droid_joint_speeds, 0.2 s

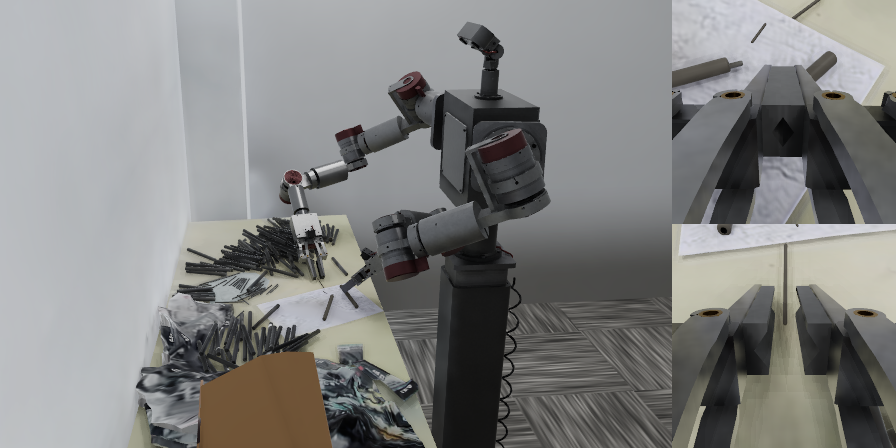R joints 143 -54 -141 -51 115 76 -90, 374 -153 17, -16 78 -61, 98 20 0, 13. L joints 25 100 27 -99 -14 85 -112, 299 -34 28, 59 -39 -70, -55 -84 0, 0. Camera 516 1714 856, -10 -93 -34, -99 11 0

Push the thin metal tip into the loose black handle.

[0.00, 0.00, 0.00, 0.01, 0.00, 0.00, -0.02, 0.94, 0.00, 0.00, 0.00, 0.00, 0.00, 0.00, 0.00, 1.00]
